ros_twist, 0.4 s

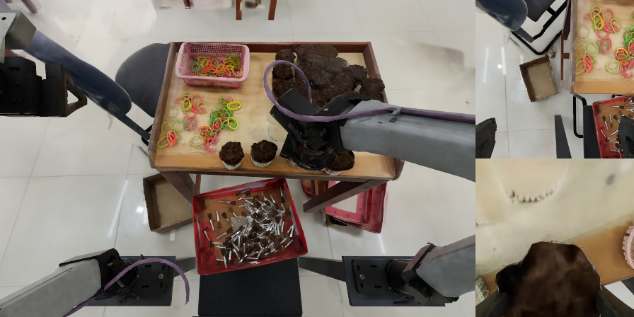R 288 -113 46, 23 -10 -97, -39 -92 1, 49. L 272 348 298, 45 -1 -89, 0 -100 2, 90. Camera 56 52 578, 38 0 -92, 0 -100 0

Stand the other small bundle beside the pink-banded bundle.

right_twist: {linear: {x: 0.001, y: 0.001, z: 0.008}, angular: {x: 0.00, y: 0.01, z: 0.00}}
right_gripper: {position: 0.070}
left_twist: {linear: {x: 0.000, y: 0.000, z: 0.000}, angular: {x: 0.00, y: 0.00, z: 0.00}}
left_gripper: {position: 0.090}
